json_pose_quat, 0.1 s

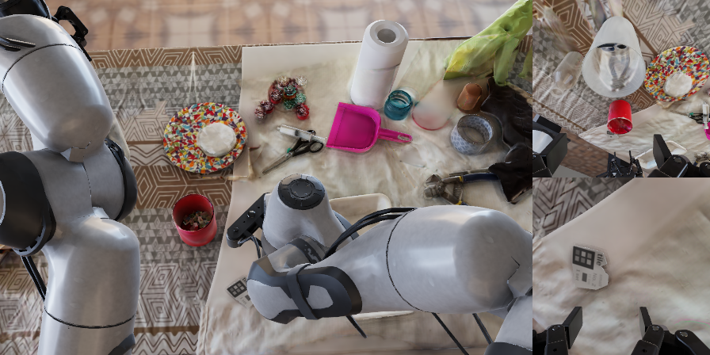R 288 13 71, -7 10 -99, 72 -68 -12, 63. L 614 381 324, -31 -35 -88, 73 -68 1, 88. Camera -16 44 1112, 45 -2 -89, -5 -100 0
{"right": {"position": [0.288, 0.013, 0.071], "rotation": [0.061, -0.916, -0.396, 0.012], "gripper": 0.063}, "left": {"position": [0.614, 0.381, 0.324], "rotation": [0.100, 0.891, 0.385, -0.220], "gripper": 0.088}}

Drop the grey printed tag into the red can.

{"right": {"position": [0.287, 0.050, 0.058], "rotation": [0.019, -0.905, -0.424, 0.002], "gripper": 0.067}}
